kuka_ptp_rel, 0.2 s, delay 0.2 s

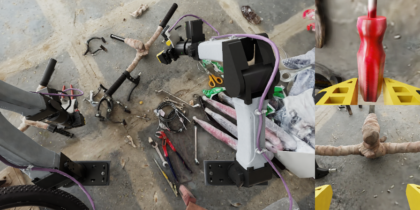R joints 14 147 93 6 -37 -27, 526 -31 149, 36 72 -60, 85 -52 -11, 78. L joints 26 124 35 -3 0 13, 193 370 56, -5 -2 -100, 23 -97 0, 22. Camera 84 0 799, 26 0 -97, 0 -100 0

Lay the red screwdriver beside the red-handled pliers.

R: GRIP(78.8)
L: PTP_REL {A1 0.01, A2 1.16, A3 0.22, A4 0.96, A5 0.04, A6 0.04}
L: GRIP(0.0)
